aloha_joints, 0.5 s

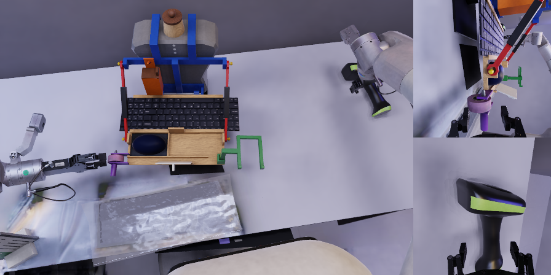R joints 90 45 -131 -49 106 55 -18, 509 -589 76, 11 -52 -85, 2 -85 52, 69. L joints -64 57 97 -52 -90 54 -80, 425 256 114, 6 -95 -30, -7 -30 95, 51. Camera 124 29 848, 38 -9 -92, -22 -98 0
[-1.117, 1.000, 1.685, -0.905, -1.567, 0.936, -1.389, 0.72, 1.579, 0.789, -2.288, -0.863, 1.851, 0.954, -0.321, 0.98]

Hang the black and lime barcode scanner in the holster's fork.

[-1.117, 1.000, 1.685, -0.905, -1.567, 0.936, -1.389, 0.73, 1.554, 0.777, -2.284, -0.820, 1.865, 0.945, -0.325, 1.00]
